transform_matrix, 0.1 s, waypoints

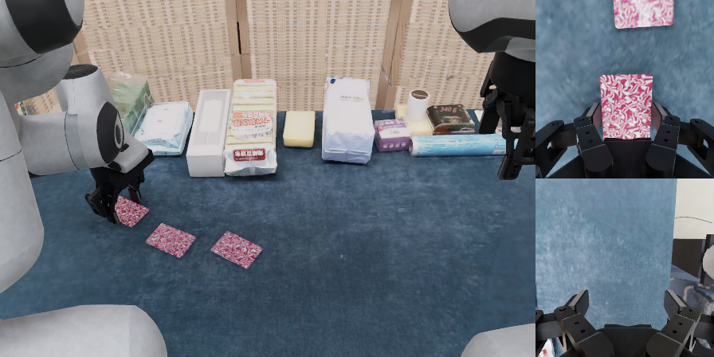R 331 -257 323, 0 -1 -100, -100 0 0, 85. L 517 366 14, 0 0 -100, -88 47 0, 57. Camera -166 14 748, 72 5 -69, 3 -100 -4
right matrix: -0.005 -1.000 0.005 0.331 -1.000 0.005 -0.013 -0.257 0.013 -0.005 -1.000 0.323; gripper: 0.085
left matrix: -0.472 -0.881 -0.001 0.517 -0.881 0.472 -0.002 0.366 0.002 0.000 -1.000 0.014; gripper: 0.057

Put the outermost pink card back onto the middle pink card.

left matrix: -0.464 -0.886 -0.002 0.516 -0.886 0.464 0.000 0.366 0.001 0.002 -1.000 0.016; gripper: 0.044
